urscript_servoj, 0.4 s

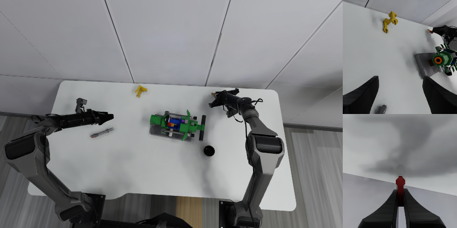R joints -2 129 -85 69 25 85, 550 -246 46, 60 37 -71, -55 84 -3, 8. L joints 26 121 -60 -74 67 93, 393 278 89, 39 -79 -48, -41 -61 68, 70. Camera 58 -45 958, 38 3 -92, 5 -100 -1
servoj([-0.0345, 2.2571, -1.4757, 1.1960, 0.4298, 1.4786]) # right
rq_move(236) # right
servoj([0.4579, 2.1165, -1.0546, -1.2945, 1.1689, 1.6147]) # left
rq_move(75) # left

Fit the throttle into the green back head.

servoj([0.0459, 2.0732, -1.4379, 0.7501, 0.5344, 1.5426]) # right
rq_move(255) # right
